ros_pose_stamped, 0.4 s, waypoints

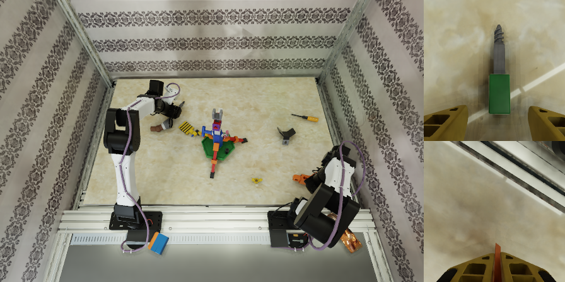R 118 -393 50, 0 -1 -100, -48 88 -1, 4. L 521 204 36, 46 -29 -84, -51 -86 2, 50. Camera -173 -11 966, 49 2 -87, 0 -100 -2
right_pose: {position: {x: 0.1185, y: -0.3930, z: 0.0500}, orientation: {x: 0.249, y: -0.969, z: 0.003, w: 0.002}}
right_gripper: {position: 0.0043}
left_pose: {position: {x: 0.5214, y: 0.2038, z: 0.0358}, orientation: {x: 0.926, y: -0.252, z: 0.269, w: 0.082}}
left_gripper: {position: 0.0502}

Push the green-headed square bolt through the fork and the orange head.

right_pose: {position: {x: 0.1183, y: -0.3928, z: 0.0500}, orientation: {x: 0.249, y: -0.969, z: 0.002, w: 0.002}}
right_gripper: {position: 0.0000}
left_pose: {position: {x: 0.5304, y: 0.1979, z: 0.0241}, orientation: {x: 0.927, y: -0.241, z: 0.278, w: 0.077}}
left_gripper: {position: 0.0498}
